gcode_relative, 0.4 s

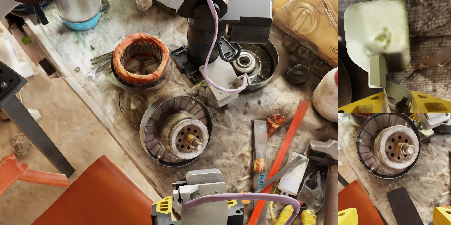R 5 -24 152, 61 53 -59, 66 -75 1, 61. L 241 117 25, -2 -3 -100, -93 37 0, 19. Camera -105 -70 693, 34 26 -90, 59 -81 -1

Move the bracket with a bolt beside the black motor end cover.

T1 G91 G1 X0.0 Y0.0 Z0.0 A0.0 B0.0 C0.0 S60.4
T2 G91 G1 X-0.7 Y-0.1 Z0.5 A0.0 B0.0 C0.0 S14.1
